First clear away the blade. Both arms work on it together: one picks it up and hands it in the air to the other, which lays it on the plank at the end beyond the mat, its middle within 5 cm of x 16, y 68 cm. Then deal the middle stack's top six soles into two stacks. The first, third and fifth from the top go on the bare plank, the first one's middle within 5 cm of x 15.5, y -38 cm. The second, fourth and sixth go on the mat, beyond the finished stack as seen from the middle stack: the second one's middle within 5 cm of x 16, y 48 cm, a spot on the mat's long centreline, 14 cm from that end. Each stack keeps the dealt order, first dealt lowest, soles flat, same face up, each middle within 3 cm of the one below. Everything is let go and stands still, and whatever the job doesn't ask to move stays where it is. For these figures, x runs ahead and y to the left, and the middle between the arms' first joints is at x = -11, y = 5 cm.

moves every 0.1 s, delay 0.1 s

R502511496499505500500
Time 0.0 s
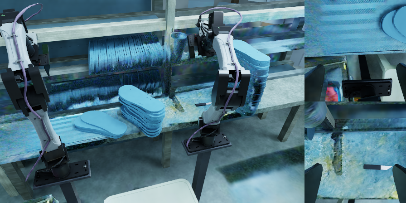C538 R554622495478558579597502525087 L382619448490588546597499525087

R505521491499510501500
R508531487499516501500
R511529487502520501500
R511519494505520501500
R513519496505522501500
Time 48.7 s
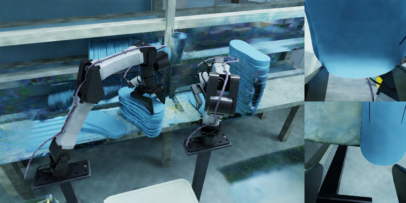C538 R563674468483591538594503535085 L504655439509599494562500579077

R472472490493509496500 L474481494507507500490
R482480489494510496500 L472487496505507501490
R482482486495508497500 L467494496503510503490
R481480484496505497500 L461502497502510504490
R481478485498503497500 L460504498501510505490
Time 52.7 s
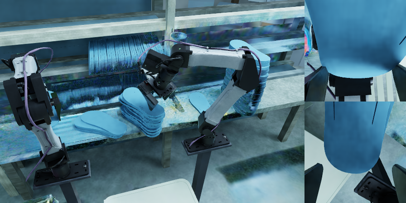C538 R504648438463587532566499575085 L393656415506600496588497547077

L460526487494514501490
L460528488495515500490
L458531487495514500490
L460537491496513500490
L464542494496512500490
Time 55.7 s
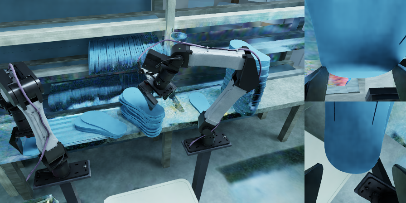C538 R504648438463587532566500575085 L368693413504599491595499530077

hold
hold
hold
R502505495497503497500 L501500499500500500514
R505510491495505495500 L501500499500500500511
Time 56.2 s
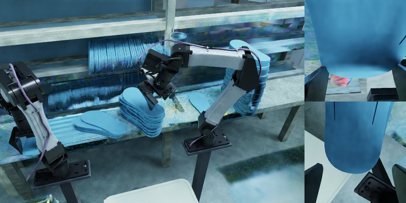C538 R504647438463587532566500575085 L368693413504599490596499529077

R508517485492510492500 L502499497500500500510
R510525480490513488500 L502498495
R508529485491511489500 L502490494507499502500
R505529493494508492500 L502481494514500505500
R503524501497505494500 L499473498518499507500
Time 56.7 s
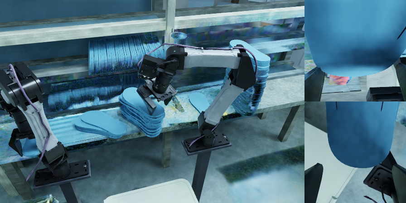C538 R504651434471592528572502569085 L370693411505599490596498529086

R501521504498503495500 L497472505519500506500
R496516506499502497500 L500477508516501503500
R495515505499502497500 L504483506512501500500
R496514504500501497500 L506486504510501499500
R495514505500500497500 L507490503507501498500
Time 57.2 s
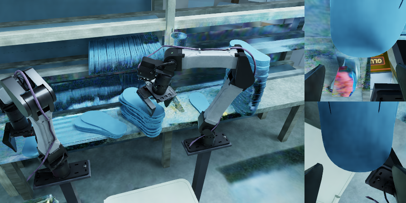C538 R505654435474593527575501566085 L367685411495600508596503529086

R494512507 L507493502505500497500
R493512509 L507495502504500497500
R492511508 L507496502504500497500
R491510507 L506496502504500498500
R492508505 L506495502503499498500
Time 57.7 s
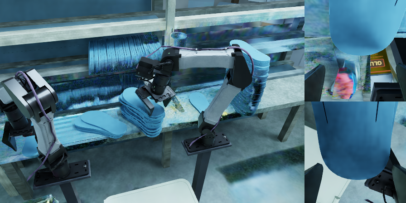C538 R504655437476593527575500566085 L368684411495599510596502528086

R493507503 L505496502503499498500
R494506502 L503497501
R494506502 L502498501
R494506502
R495506502 L499499501
